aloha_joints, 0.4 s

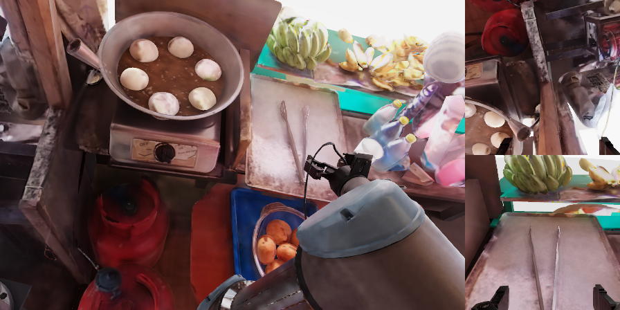R joints 49 -84 144 -187 -50 142, 534 -368 164, 77 18 -62, 22 -98 -2, 87. L joints 72 -126 111 -102 -81 -15, 372 369 439, 48 0 -88, 0 100 0, 88. Camera -15 -12 912, 53 -12 -84, 19 -95 26
[1.261, -2.208, 1.935, -1.772, -1.420, -0.257, 1.00, 0.849, -1.470, 2.506, -3.256, -0.872, 2.471, 0.99]

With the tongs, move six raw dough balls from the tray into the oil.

done
